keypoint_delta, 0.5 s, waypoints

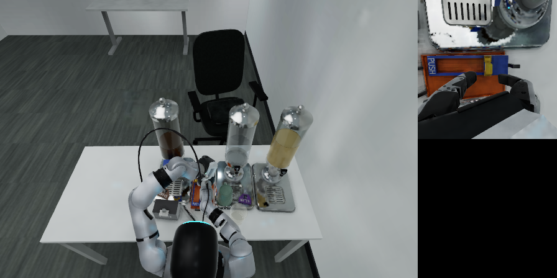R -48 999 577, -24 95 21, 9 -20 98, 34, tips 12 107 170, 8 162 177, -1 112 104, -22 117 102, -41 127 102. L -74 772 506, -67 53 52, 71 66 24, 31, tips 13 110 163, 20 163 177, 17 112 102, 38 117 97, 57 126 94. Camera 1108, 0 76 65, 100 0 0

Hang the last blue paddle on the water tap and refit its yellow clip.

R500500500500499504499501496 L544471530565545486535567484t500501500i500500500l500500500
